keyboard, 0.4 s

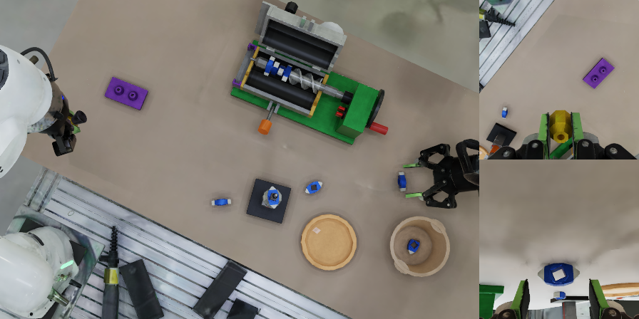R 389 1293 99, -67 74 -6, 7 -1 -100, 59. L -294 981 174, 0 100 0, -31 0 95, 23. Camera 1325, 0 99 11, 100 0 0

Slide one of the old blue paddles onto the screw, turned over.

R> a6 f7 x1 L> x23
